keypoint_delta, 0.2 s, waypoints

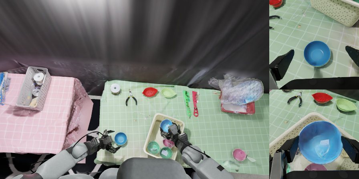R 196 1348 289, -29 70 65, 91 0 40, 81. L -104 1392 212, 64 70 32, 45 0 -89, 100. Camera 1485, 0 93 37, 100 0 0

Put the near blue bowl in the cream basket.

R492499503516499506478501492 L493501501501500501500500500
